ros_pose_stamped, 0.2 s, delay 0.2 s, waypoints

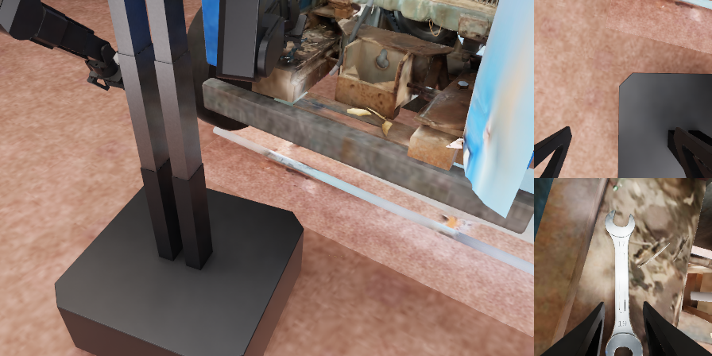R 398 -186 -39, 50 -5 -86, 2 -100 8, 38. L 197 282 -178, 38 1 -92, 1 -100 0, 99. Base. Camera -839 -607 561, 71 29 -64, 37 -93 0
right_pose: {position: {x: 0.3979, y: -0.1860, z: -0.0388}, orientation: {x: 0.965, y: 0.020, z: 0.258, w: 0.034}}
right_gripper: {position: 0.0385}
left_pose: {position: {x: 0.1968, y: 0.2822, z: -0.1778}, orientation: {x: -0.981, y: -0.003, z: -0.194, w: 0.003}}
left_gripper: {position: 0.0991}
base: {forward: 0.0000, left: 0.0000, turn_left: 0.000}

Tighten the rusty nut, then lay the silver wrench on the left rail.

right_pose: {position: {x: 0.3865, y: -0.1985, z: 0.0031}, orientation: {x: 0.964, y: 0.021, z: 0.261, w: 0.037}}
right_gripper: {position: 0.0400}
left_pose: {position: {x: 0.1973, y: 0.2816, z: -0.1780}, orientation: {x: -0.981, y: -0.003, z: -0.195, w: 0.003}}
